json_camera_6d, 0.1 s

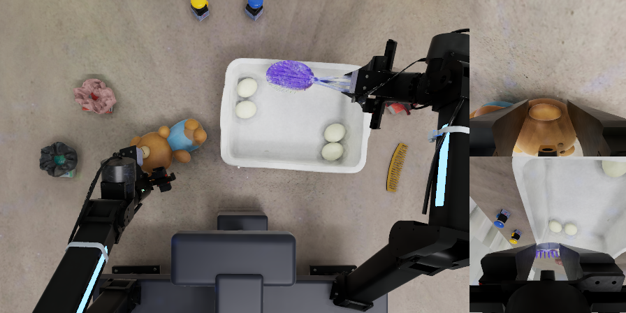R 248 -157 662, -62 -23 75, -11 97 21, 34. L -208 53 796, 16 -24 96, -95 24 22, 52. Camera 853, 2 -2 -100
{"right": {"position": [0.248, -0.157, 0.662], "rotation": [0.777, -0.053, 0.627, -0.107, 0.971, 0.214], "gripper": 0.034}, "left": {"position": [-0.208, 0.053, 0.796], "rotation": [0.286, 0.940, 0.189, -0.945, 0.244, 0.218], "gripper": 0.052}}

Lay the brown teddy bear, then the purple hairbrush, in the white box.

{"right": {"position": [0.248, -0.157, 0.663], "rotation": [0.777, -0.053, 0.627, -0.107, 0.971, 0.215], "gripper": 0.000}, "left": {"position": [-0.208, 0.053, 0.796], "rotation": [0.286, 0.940, 0.189, -0.945, 0.244, 0.218], "gripper": 0.012}}
